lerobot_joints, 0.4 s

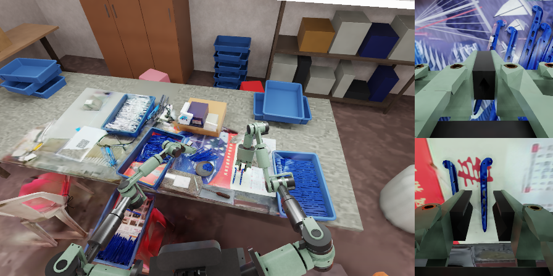R joints 159 -80 -82 -57 12 131 29, 566 -302 59, -9 4 -100, -35 -94 0, 21. L joints 11 96 -31 -27 -65 47 1, 776 -5 26, 46 -44 -77, -70 -72 -1, 0. Camera -127 -47 1181, 65 -4 -76, -9 -100 -3
{"right_j1.pos": 159.1, "right_j2.pos": -79.6, "right_j3.pos": -81.8, "right_j4.pos": -57.2, "right_j5.pos": 12.0, "right_j6.pos": 130.8, "right_j7.pos": 29.3, "right_grip.pos": 28, "left_j1.pos": 10.9, "left_j2.pos": 96.4, "left_j3.pos": -30.7, "left_j4.pos": -27.2, "left_j5.pos": -64.9, "left_j6.pos": 47.2, "left_j7.pos": 1.1, "left_grip.pos": 0}

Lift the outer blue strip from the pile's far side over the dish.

{"right_j1.pos": 159.1, "right_j2.pos": -79.6, "right_j3.pos": -81.8, "right_j4.pos": -57.2, "right_j5.pos": 11.9, "right_j6.pos": 130.8, "right_j7.pos": 29.3, "right_grip.pos": 29, "left_j1.pos": 11.2, "left_j2.pos": 96.4, "left_j3.pos": -30.5, "left_j4.pos": -27.6, "left_j5.pos": -64.2, "left_j6.pos": 47.0, "left_j7.pos": -0.1, "left_grip.pos": 0}
